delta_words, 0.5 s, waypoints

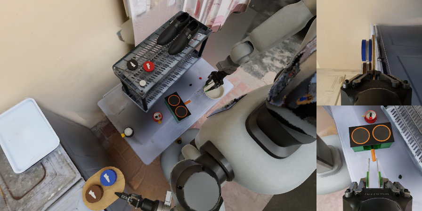R 303 887 437, -29 95 -12, -37 0 93, 37. L -186 809 -128, -94 1 33, 1 100 1, 6. Camera 1091, 0 94 34, 100 0 0

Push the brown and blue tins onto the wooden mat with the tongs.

R right 0 close 2 L left 26 down 3 near 24 ccw 7 close 6
